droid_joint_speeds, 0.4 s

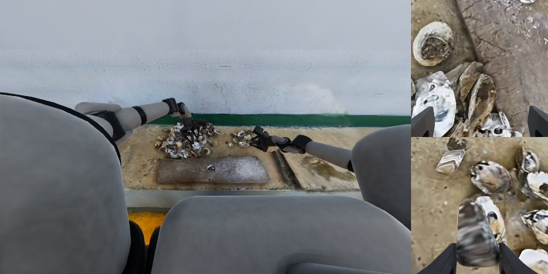R joints -20 66 -40 -102 26 6 -25, 531 -225 84, 51 53 -67, 82 -52 21, 28. L joints -56 33 -59 -70 3 2 -86, 511 120 134, -36 -30 -89, -90 37 24, 62. Torso joints 347. Base. Camera 66 60 612, 70 0 -72, 0 -100 0

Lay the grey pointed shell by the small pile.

[0.01, 0.01, 0.17, 0.21, 0.27, 0.28, -0.10, 1.00, -0.09, -0.06, -0.13, 0.13, -0.15, -0.40, 0.17, 0.31, 0.000, 0.000, 0.000, 0.000]
